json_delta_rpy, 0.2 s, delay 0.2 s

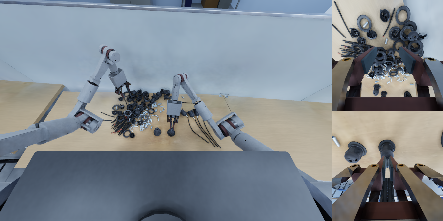R 368 -47 77, -48 5 -87, -9 -100 0, 7. L 602 283 135, -1 1 -100, 85 -53 -1, 51. Base. Head 0 60. Camera 117 -2 744, 49 -1 -87, 0 -100 1

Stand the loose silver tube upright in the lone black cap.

{"right": {"position": {"x": 1.5, "y": -1.1, "z": -2.1}, "rotation": {"roll": 0.0, "pitch": 2.7, "yaw": -0.1}, "grip": 0.06}, "left": {"grip": 0.67}}
